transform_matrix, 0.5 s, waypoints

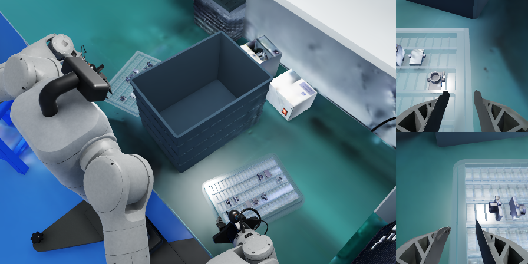R 218 -344 79, 20 68 -70, 96 -29 0, 31. L 224 350 48, 24 -67 -71, -94 -34 0, 31. Camera -59 -522 1135, 35 38 -86, 75 -67 0
right matrix: 0.207 0.957 0.204 0.218 0.673 -0.291 0.680 -0.344 0.710 -0.004 -0.704 0.079; gripper: 0.031
left matrix: 0.238 -0.940 0.244 0.224 -0.664 -0.341 -0.665 0.350 0.709 -0.004 -0.705 0.048; gripper: 0.031

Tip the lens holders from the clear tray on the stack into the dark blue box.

right matrix: 0.207 0.959 0.195 0.220 0.677 -0.284 0.679 -0.341 0.706 -0.009 -0.708 0.045; gripper: 0.030
left matrix: 0.240 -0.940 0.242 0.224 -0.663 -0.341 -0.666 0.349 0.709 0.000 -0.705 0.015
